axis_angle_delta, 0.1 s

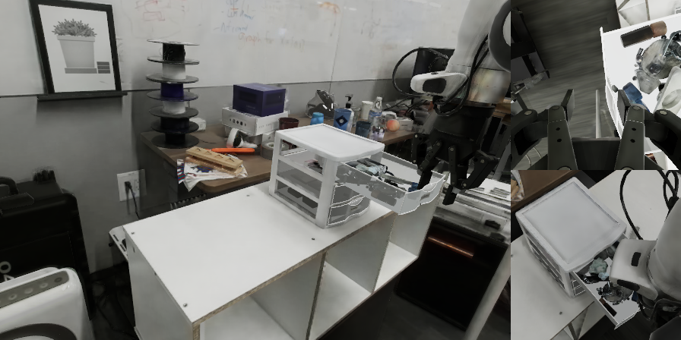R 455 -64 151, 1 0 -100, 97 -26 1, 51. Camera 272 515 393, 70 -59 -40, -61 -79 7

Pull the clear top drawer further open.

position: 0.1 0.0 1.0; rotation: -0.88 -0.29 0.37 0.1
